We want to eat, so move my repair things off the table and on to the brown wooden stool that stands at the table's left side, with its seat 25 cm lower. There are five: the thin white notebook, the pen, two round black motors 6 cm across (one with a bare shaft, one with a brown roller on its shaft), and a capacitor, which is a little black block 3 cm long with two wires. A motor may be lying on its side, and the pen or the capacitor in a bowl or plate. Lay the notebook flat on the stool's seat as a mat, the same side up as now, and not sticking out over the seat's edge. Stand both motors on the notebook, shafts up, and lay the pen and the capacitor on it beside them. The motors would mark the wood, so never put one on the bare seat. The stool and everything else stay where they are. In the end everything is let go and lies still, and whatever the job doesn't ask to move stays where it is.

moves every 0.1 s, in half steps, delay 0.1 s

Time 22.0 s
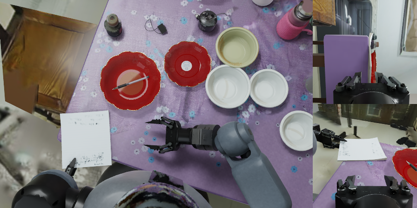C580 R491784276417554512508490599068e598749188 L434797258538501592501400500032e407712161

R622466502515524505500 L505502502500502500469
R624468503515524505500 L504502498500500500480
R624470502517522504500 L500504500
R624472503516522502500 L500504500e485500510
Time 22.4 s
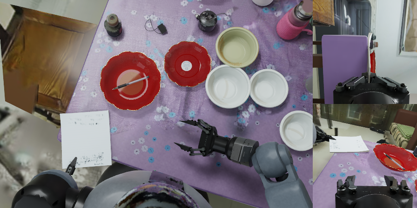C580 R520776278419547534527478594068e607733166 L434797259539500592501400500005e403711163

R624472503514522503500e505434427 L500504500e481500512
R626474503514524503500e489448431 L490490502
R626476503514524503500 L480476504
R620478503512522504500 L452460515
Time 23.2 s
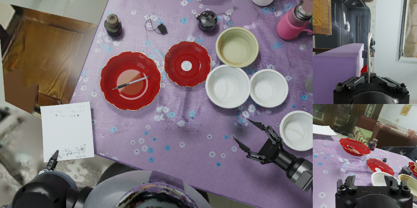C580 R562766280430534563552464577068e605717146 L416789268533501594501400501005e395705166

R506498500e493508499 L408492591502486499497e502530510
L407496594502486499497e505540513
L399496593503482501497
R501496502 L403498591503484501497
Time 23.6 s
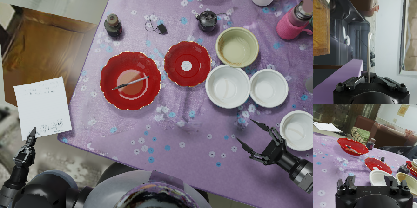C580 R563766279430534563553464577068e603718146 L399788285524501597501400501005e394709169

L404500593502484499497
L415514593500482500497
L427524592497482499497e504560537
L448544586489482494497
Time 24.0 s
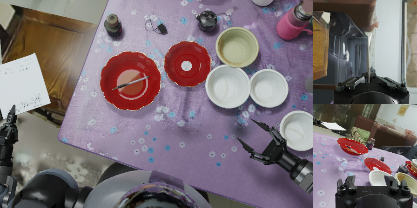C580 R563766280431534563553464577068e603718146 L381790303512502599500400502005e391718176

L460554581480480489497
L488578576471480482497
L506588578468480479497
L522598575467480477497
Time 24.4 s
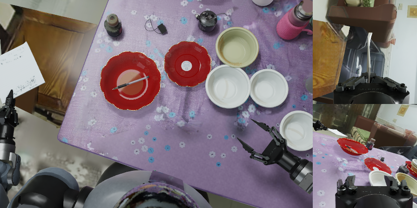C580 R563766280431534563553464577068e603718146 L373806319497520598489403520005e393728183

L526600574467480477497e528568547
L525600561473484481497e532570552
L516596550479486485497
L505584524488492492497
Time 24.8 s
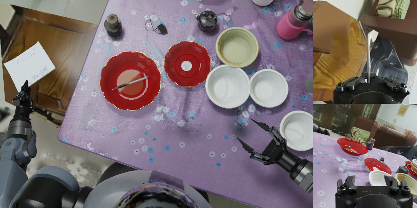C580 R563766280431534563553464577068e603718146 L378827332490543590471412538005e397739192

L503562512
L498546501
L500534500
L501520502
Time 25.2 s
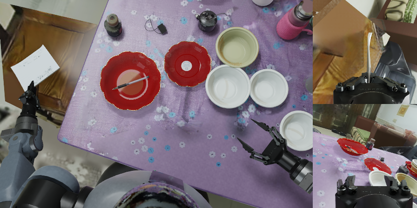C580 R563766280431534563553464577068e603718146 L378839334489546588469414540005e399746199

L502514499
L503506501
hold
hold
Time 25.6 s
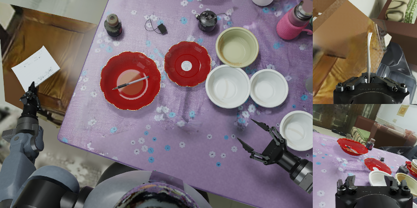C580 R563766280431534563553464577068e603718146 L378841334489546588469414540005e400747200

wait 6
L500502500500500500519
L500504500500500500519
L502516495500500500517
L505530491498500501506
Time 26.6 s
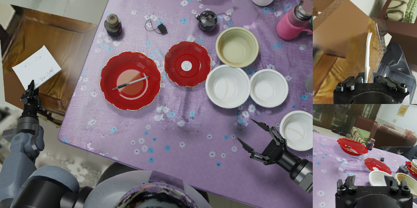C580 R563766280431534563553464577068e603718146 L378842335489545589469414540022e401748201

L510552483
L514564481
L513566480
L506556483
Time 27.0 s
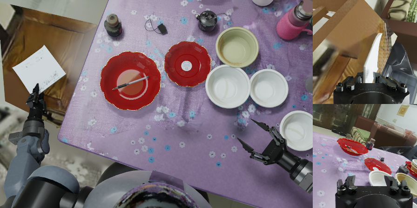C580 R563766280431534563553464577068e603718146 L381851332489545588469414540024e404751204

L500534483
L498522484
L499512472
L505506464
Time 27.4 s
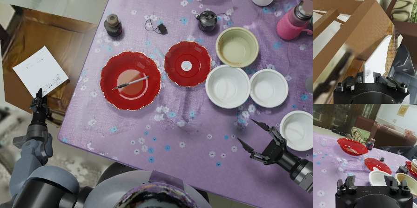C580 R563766280431534563553464577068e603718146 L381857329489546588469414541024e406753206

L506502452e511492463
L506496452e510490461
L501478454
L501462459
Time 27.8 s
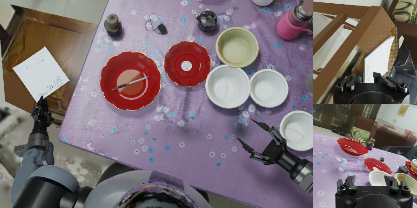C580 R563766280431534563553464577068e603718146 L383857320489546588469414541024e407751199

L499440477
L499426492
L500428504
L500444504
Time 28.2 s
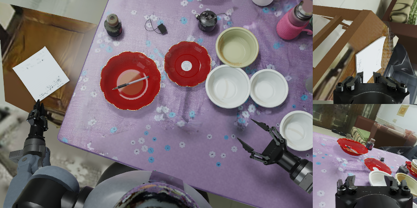C580 R563766280431534563553464577068e603718146 L383846316489547588468415541024e405744190

L499470503
L496488502
L495498498
L495500498
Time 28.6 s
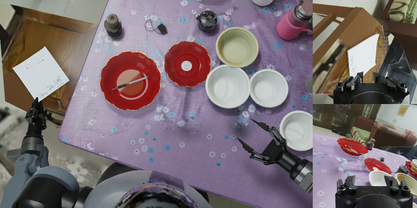C580 R563766280431534563553464577068e603718146 L384841316489546588469414541024e404742187

L496500500
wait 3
L504486505498500496500
L512474508498500494500
L532440520494504490500
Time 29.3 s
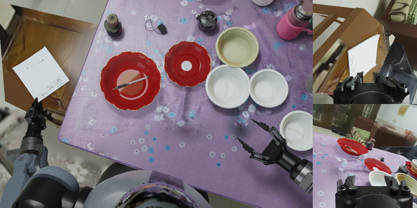C580 R563766280431534563553464577068e603718146 L384839317490547587467416542024e403739185

L548416528490506485500
L559386543489508483500
L567380544488508481500
L567378544490508480500e503488486
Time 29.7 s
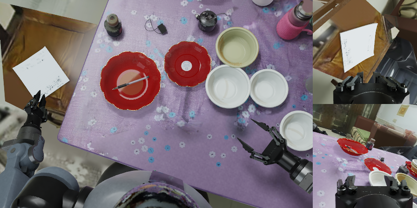C580 R563766280431534563553464577068e603718146 L394822322499558582458426552024e399734182

L566382540490508480500e519508492
L561384540489506479500
L562384542490508480500
L570392534488508481500e506534530
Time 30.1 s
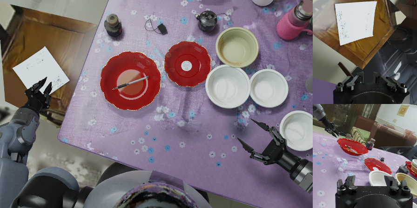C580 R563766280431534563553464577068e603718146 L405803328511565575451437561024e398733182

L578400527487508479500e520550539
L590408520487510477500
L596418508485514478500
L608440489482522477505e505540556
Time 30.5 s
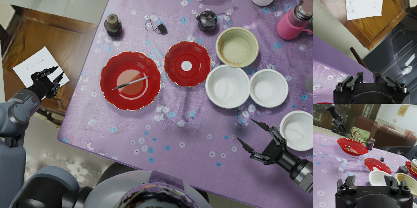C580 R563766280431534563553464577068e603718146 L422786331526571566447454571024e398739191

L614456477480526478505e522552560
L615478469480526478505
L620492460480528478500
L612508452481526480500e531536533
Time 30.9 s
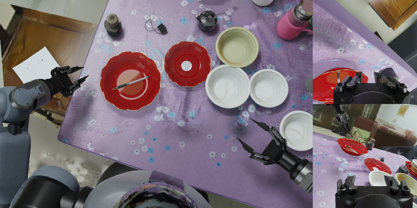C580 R563766280431534563553464577068e603718146 L445779325549573547455474586029e399747201

L603510456484522483500e541538527
L575510467488516487500
L546506479493510492500
L520504490496504495500e522514506
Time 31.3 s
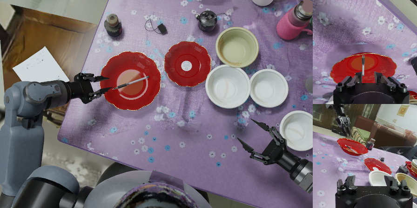C580 R563766280431534563553464577068e603718146 L463781317562572532466488593029e404752206

L507502497e520512502
hold
hold
hold
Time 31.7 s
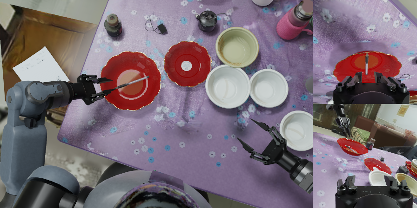C580 R563766280431534563553464577068e603718146 L465781316563571530467490594029e406754207

L513512506
L525522509
L546540512501500502500
L557552518e543526515
L556550516e544526517
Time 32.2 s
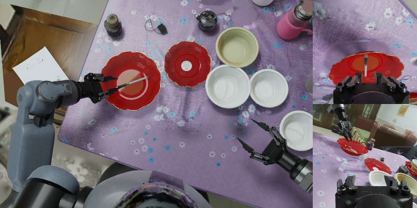C580 R563766280431534563553464577068e603718146 L471787319562572532466488593029e409755208

L545542516
L529532512
L525524507
L516516507
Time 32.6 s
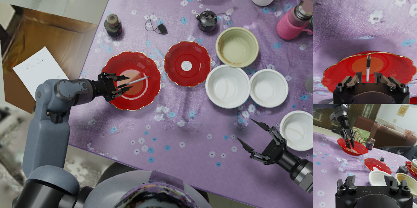C580 R563766280431534563553464577068e603718146 L478795322562572531467488593029e415759210

L512512502
L507508501500500500486
L504506500500500500486
L504504500500502500474
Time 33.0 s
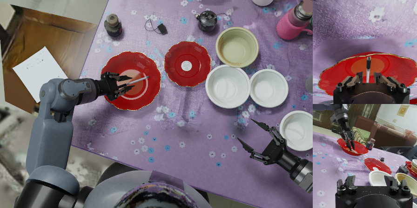C580 R563766280431534563553464577068e603718146 L480797323562572531466488593022e416759211

L504504498500502500482
L502502499500500500492
L501502497498500501493
L501486497498500501493
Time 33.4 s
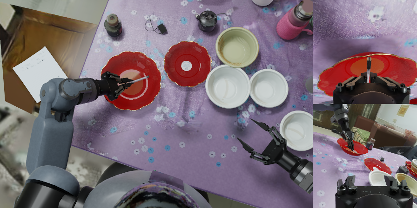C580 R563766280431534563553464577068e603718146 L480797323562572531467488594008e416760212

L501468497500500500493
L503432501
L501406502
L502416504
